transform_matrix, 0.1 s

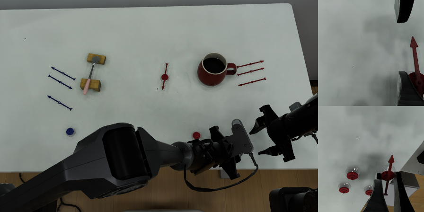R 175 -263 99, -10 33 -94, -96 -29 0, 51. L 165 -212 48, 22 -64 -74, -95 -32 0, 22. Camera -1 5 855, 35 0 -94, -2 -100 -1
right matrix: 0.274 -0.957 -0.098 0.175 -0.898 -0.291 0.330 -0.263 -0.344 -0.003 -0.939 0.099; gripper: 0.051
left matrix: 0.230 -0.949 0.217 0.165 -0.699 -0.316 -0.642 -0.212 0.677 -0.004 -0.736 0.048; gripper: 0.022

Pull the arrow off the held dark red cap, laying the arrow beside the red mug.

right matrix: 0.277 -0.956 -0.099 0.175 -0.900 -0.294 0.322 -0.264 -0.337 0.000 -0.942 0.093; gripper: 0.052
left matrix: 0.213 -0.956 0.203 0.159 -0.698 -0.294 -0.653 -0.220 0.684 -0.003 -0.730 0.043; gripper: 0.012
